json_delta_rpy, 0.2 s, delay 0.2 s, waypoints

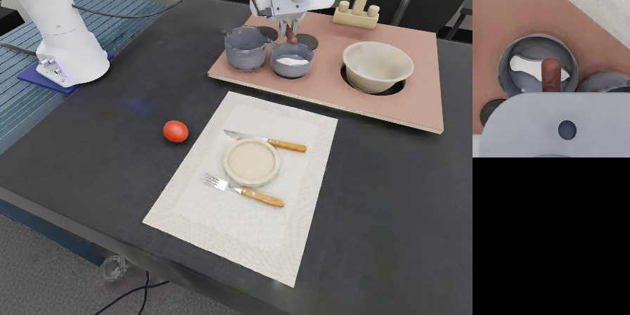R 579 193 148, -1 2 -100, -82 -57 -1, 19. Camera 713 -467 499, -24 54 -81, 92 38 -1

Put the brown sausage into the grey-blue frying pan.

{"arm": {"position": {"x": 15.2, "y": 0.3, "z": -25.0}, "rotation": {"roll": -0.9, "pitch": -0.4, "yaw": -1.2}, "grip": 0.01}}
